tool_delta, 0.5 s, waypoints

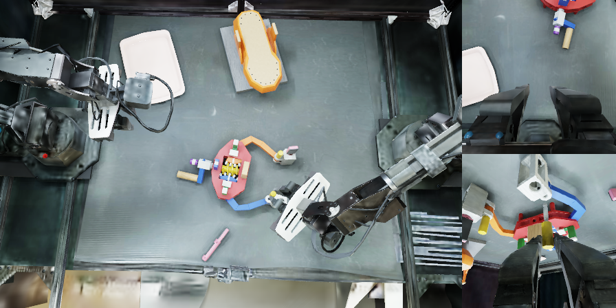R 107 818 140, -37 87 31, -63 1 -78, 12. L -212 738 291, 32 95 -1, -2 0 -100, 25. Camera 937, 1 96 28, 100 -1 0

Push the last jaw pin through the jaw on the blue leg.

R503499500492497491488 L500500500500500500501
